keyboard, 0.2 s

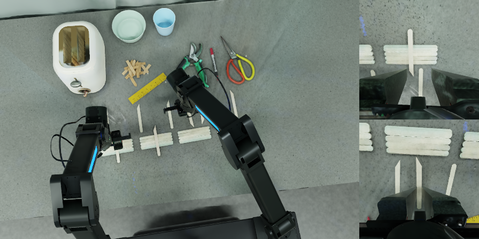R 36 1281 325, 0 100 0, -97 0 -22, 8. L -233 1239 198, 0 100 5, -99 1 -17, 37. Camera 1317, 0 97 22, 100 0 0

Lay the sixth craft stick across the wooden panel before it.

R> d5 s16 x8 L> a20 r15 s8 i2 z13
